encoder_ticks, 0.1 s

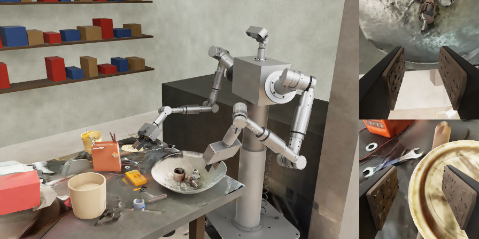R joints 115 -114 -73 -77 16 44 -15, 639 -176 49, 75 31 -58, 28 -95 -14, 42. L joints 66 89 -109 -106 -52 112 51, 435 417 177, 14 -48 -86, -96 -26 -1, 32. Camera 1018 1616 884, -32 -88 -34, -94 34 0
3362,753,1214,1168,2230,2546,1880,42,2797,3066,813,845,1461,3317,2623,32

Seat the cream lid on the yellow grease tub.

3362,753,1214,1173,2228,2542,1880,41,2797,3066,813,845,1461,3317,2623,32
